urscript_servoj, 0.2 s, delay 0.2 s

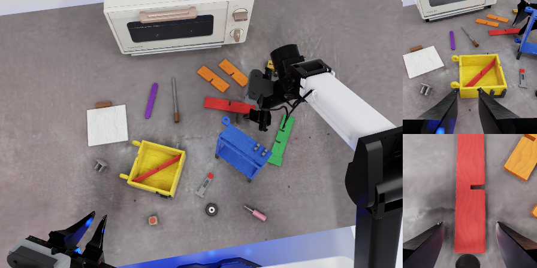R joints 8 132 103 -45 -27 -62, 487 -161 13, 16 48 -86, 95 -30 1, 54. L joints -25 30 31 -29 2 0, 221 195 190, 79 -39 -48, -44 -90 0, 21. Camera 153 10 764, 34 -4 -94, -14 -99 0
servoj([0.1359, 2.3015, 1.8028, -0.7785, -0.4727, -1.0743]) # right
rq_move(97) # right
servoj([-0.4296, 0.5217, 0.5340, -0.5080, 0.0283, 0.0013]) # left
rq_move(195) # left

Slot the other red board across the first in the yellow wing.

servoj([0.1368, 2.3005, 1.7989, -0.7753, -0.4643, -1.0639]) # right
rq_move(200) # right
